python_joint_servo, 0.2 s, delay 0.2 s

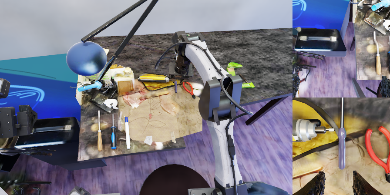R joints 10 144 139 -79 1 17, 500 -145 72, 9 1 -100, -14 -99 -2, 33. L joints 48 69 90 -83 23 39, 208 365 313, 58 6 -82, 5 -100 -4, 94. Camera -1 32 709, 54 -3 -84, -5 -100 0
right.servo_j([0.166, 2.517, 2.419, -1.373, 0.009, 0.296])
right.gripper.move(0.033)
left.servo_j([0.832, 1.204, 1.576, -1.447, 0.397, 0.688])
left.gripper.move(0.094)

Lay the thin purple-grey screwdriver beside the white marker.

right.servo_j([0.160, 2.537, 2.397, -1.351, 0.003, 0.290])
right.gripper.move(0.034)
